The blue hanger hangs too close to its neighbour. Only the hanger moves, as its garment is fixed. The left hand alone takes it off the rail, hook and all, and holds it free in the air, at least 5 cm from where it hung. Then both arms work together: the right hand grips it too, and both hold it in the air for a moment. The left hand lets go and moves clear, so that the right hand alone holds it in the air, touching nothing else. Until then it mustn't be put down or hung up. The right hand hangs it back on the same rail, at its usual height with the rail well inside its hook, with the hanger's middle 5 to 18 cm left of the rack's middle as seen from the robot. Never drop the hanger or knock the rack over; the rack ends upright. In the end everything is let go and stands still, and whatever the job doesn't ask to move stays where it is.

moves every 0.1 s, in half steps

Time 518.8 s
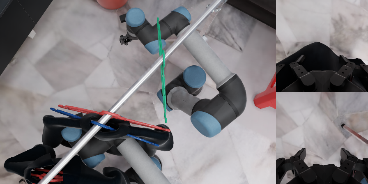C580 R494892378500600501594500535085 L434894265500600497594501535085

L508502509503500497460
L517504519508502492460
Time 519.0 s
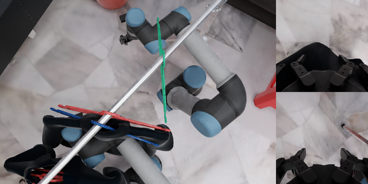C580 R494892378500600501594500535085 L435894266501600499594500535075

L539508544518502481460
L555512561525504474460
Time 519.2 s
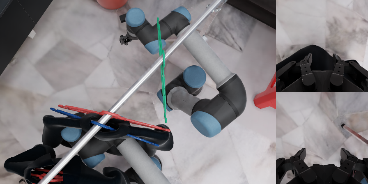C580 R494892378500600501594500535085 L437894269504600502594495534052

L586508591537506460471
L605500609546508451483
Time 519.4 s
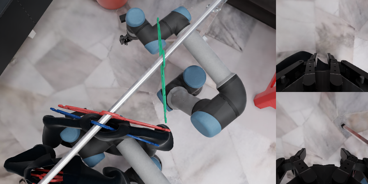C580 R494892378500600501594500535085 L446894279519597517592477530025

L618478619554508444500
L617460617556508443500
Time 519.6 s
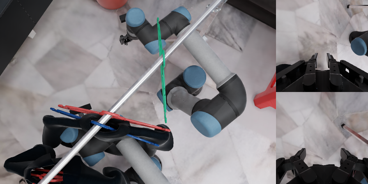C580 R494892378500600501594500535085 L457891290536587533587456522023

L610434607558510442500
L606420598559512439500
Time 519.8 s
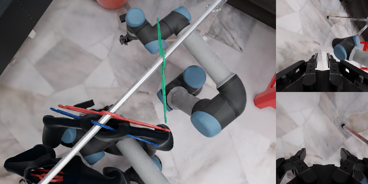C580 R494892378500600501594500535085 L467885300552572546578438509023

L594394581562512438500
L587378569564512437500
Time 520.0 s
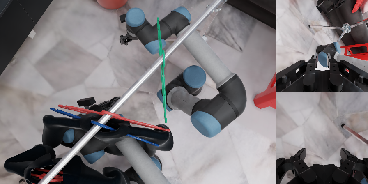C580 R494892378500600501594500535085 L475874307566550556564424492023

L568360545566512436500
L553352527566512436500
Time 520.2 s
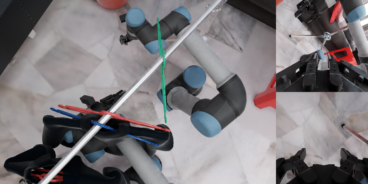C580 R494892378500600501594500535085 L481864311574530560552417478023

L528344499568510435500
L513344481566510436500
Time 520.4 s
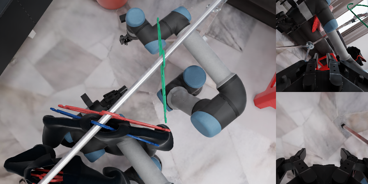C580 R494892378500600501594500535085 L484846311579493560529417453023

L490350452565512434500
L471354439565512434500
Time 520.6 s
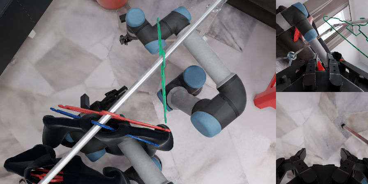C580 R494892378500600501594500535085 L483831307577465553511425435023

L448372416565512434500
L434384404563510435500
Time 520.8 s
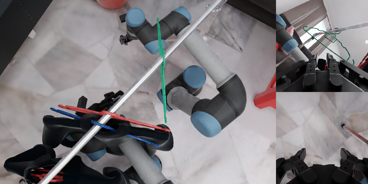C580 R494892378500600501594500535085 L478819299569440540494440420023

L415410391560510437500
L404426387557510436500
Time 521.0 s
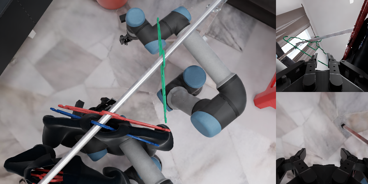C580 R494892378500600501594500535085 L471810289556421524481459411023

L409454398547510447500
L424472416538508457500
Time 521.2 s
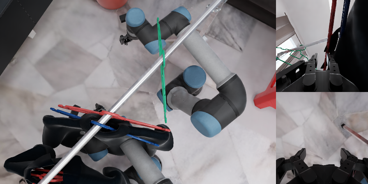C580 R494892378500600501594500535085 L463806279543410510472477407023

L448492446523504472500
L465500465515502480500
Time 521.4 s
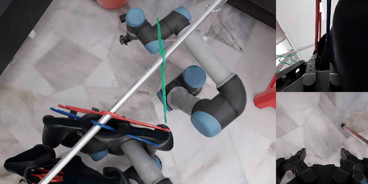C580 R494892378500600501594500535085 L458804274535406502470486406023

L483504486505502491500
L493504494
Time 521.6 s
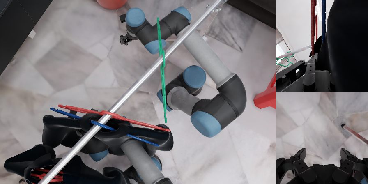C580 R494892378500600501594500535085 L457804273533406500469489406023

L499504503
L499504503
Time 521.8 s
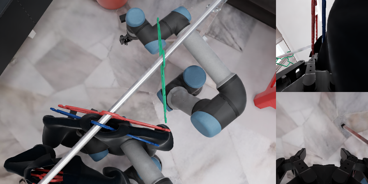C580 R494892378500600501594500535085 L457805273533406500468489406023

L499504503
L498504501
L499504503
L499504503
L499504503
L498504501
L498504501
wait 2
L498498501504500498500
L498492501509500496500
L498478501507500497500
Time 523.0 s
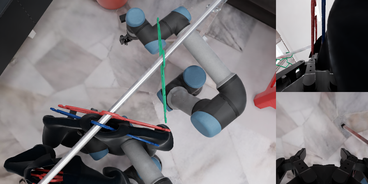C580 R494892378500600501594500535085 L456804273532405498468492406023

L500466500
L500458500
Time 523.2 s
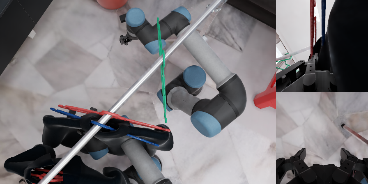C580 R494892378500600501594500535085 L456801273531405497468492406023

L502456499
L501466497
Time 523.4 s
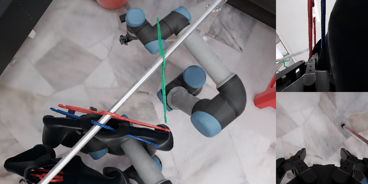C580 R494892378500600501594500535085 L456797273531405497468492406023

L501474497
L501488497502500499476
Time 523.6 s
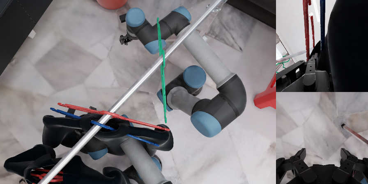C580 R494892378500600501594500535085 L456796273531405497468492406022

L501492497502500499476
L503496497502500499479
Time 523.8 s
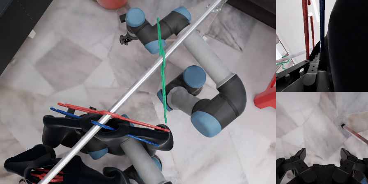C580 R494892378500600501594500535085 L456795273531405497468493405008

L502496499501500502492
L502496499501500502492
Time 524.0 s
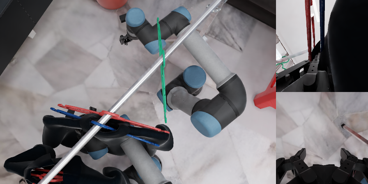C580 R494892378500600501594500535085 L456795273531405497468493405008

L501498497500500500492
hold
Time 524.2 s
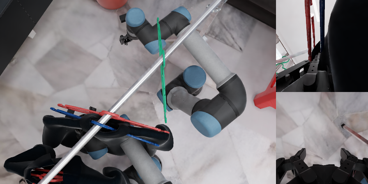C580 R494892378500600501594500535085 L456795273531405497468493405008

hold
hold
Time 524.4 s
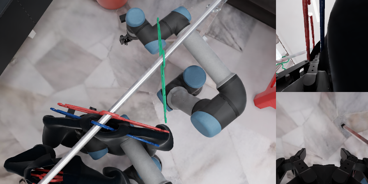C580 R494892378500600501594500535085 L456795273531405497468493405008

hold
hold
R498494495504494498460 L500498500
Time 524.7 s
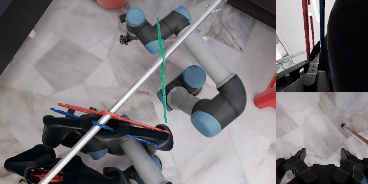C580 R494892378500600501594500535085 L456795273531405497468493405008

R497490488507488497460 L497496499
R491476474518474492460 L496490495
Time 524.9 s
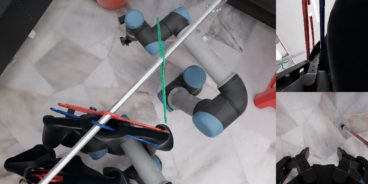C580 R493891377501600504592498540061 L456795273531405497468493405008

R487464464526462489467 L495484493
R476442451544446485482 L493482490
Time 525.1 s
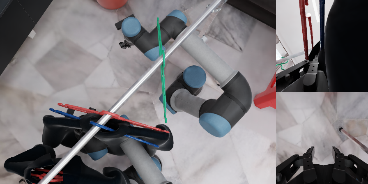C580 R492889374503599510588492547044 L456794272531405497468493405008

R473430444554436483491 L494482487
R464416437568434485500 L494484485
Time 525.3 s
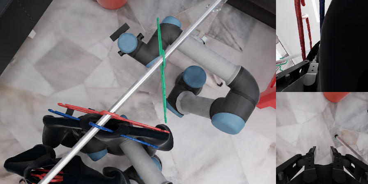C580 R489881368505595532573475564036 L455792271531405497468493405008

R462412438570438491500 L495484485
R458406433578444503500 L495484485
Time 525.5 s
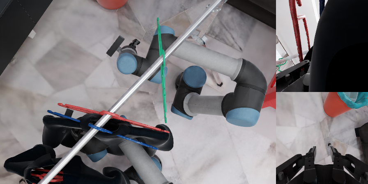C580 R486873362499585553559458569036 L455791270531405497468493405008

R458404429579450511500 L496484482
R464402418582460523500 L496486482
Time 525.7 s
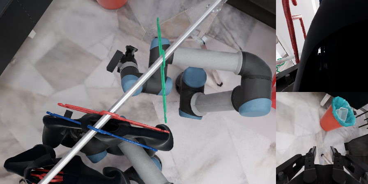C580 R482864356486568572551443565036 L454790269531405497468493405008

R471402410580466533500 L498486481502502499492
R493406398577472547500 L503486481
